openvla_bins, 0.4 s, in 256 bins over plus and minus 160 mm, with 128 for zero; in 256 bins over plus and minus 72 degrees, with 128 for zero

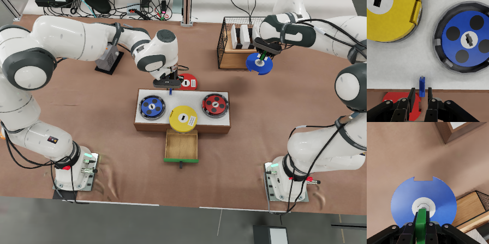R 404 -332 1115, -2 40 92, -88 -44 18, 14. L -67 -179 1121, -3 40 92, -100 -3 -2, 26. Camera 1116, 1 -40 -92

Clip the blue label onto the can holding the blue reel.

128 128 128 128 128 128 0 128 132 137 128 128 128 74
